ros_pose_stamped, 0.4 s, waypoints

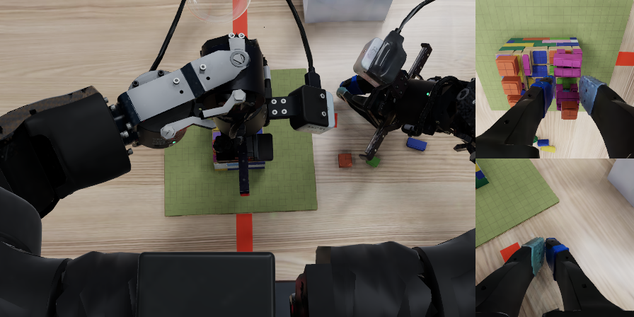R 322 -135 26, 41 67 -62, 85 -53 0, 0. L 241 -10 71, 0 -7 -100, -100 -1 0, 22. Camera -15 -2 849, 29 1 -96, -3 -100 -1
right_pose: {position: {x: 0.3220, y: -0.1353, z: 0.0262}, orientation: {x: -0.786, y: -0.437, z: -0.381, w: 0.214}}
right_gripper: {position: 0.0000}
left_pose: {position: {x: 0.2405, y: -0.0095, z: 0.0712}, orientation: {x: 0.711, y: -0.702, z: 0.023, w: 0.026}}
left_gripper: {position: 0.0222}

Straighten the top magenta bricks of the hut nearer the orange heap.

right_pose: {position: {x: 0.3219, y: -0.1351, z: 0.0262}, orientation: {x: -0.786, y: -0.438, z: -0.381, w: 0.214}}
left_pose: {position: {x: 0.2403, y: -0.0100, z: 0.0865}, orientation: {x: 0.709, y: -0.702, z: 0.051, w: 0.050}}
left_gripper: {position: 0.0118}
